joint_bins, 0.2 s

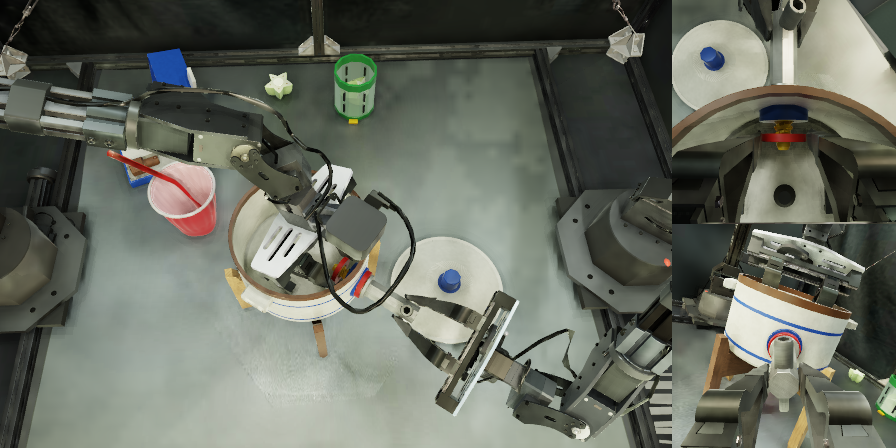R joints 54 21 39 -92 89 -48, -128 -103 158, 56 83 0, 79 -53 32, 22. L joints -4 11 3 -18 53 41, -74 -21 166, -27 -41 -87, -83 56 0, 35. Camera -317 -14 778, 44 -1 -90, -3 -100 0

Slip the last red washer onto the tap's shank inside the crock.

128 128 128 128 128 128 0 128 129 127 128 128 129 0
